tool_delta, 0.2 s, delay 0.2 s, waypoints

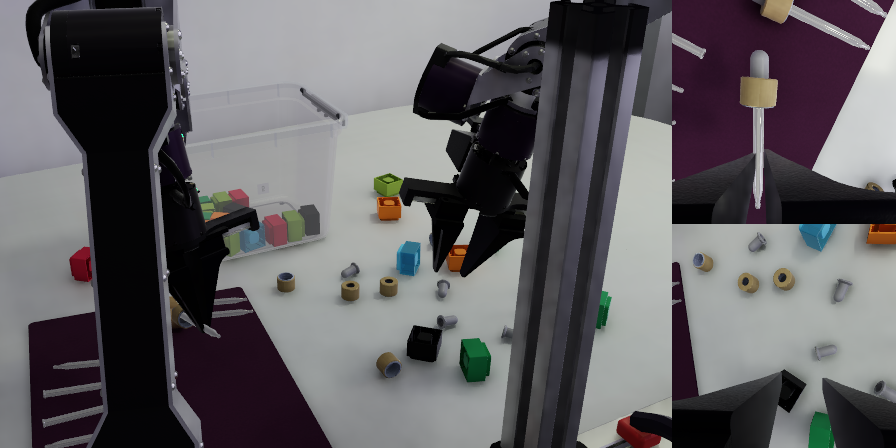R 125 427 741, -26 96 12, 95 23 20, 28. L -134 448 666, 19 97 -15, 80 -7 60, 5. Camera 518, 0 46 89, 100 0 0

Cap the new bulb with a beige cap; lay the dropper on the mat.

R517566496487489484499 L515515504504508466495
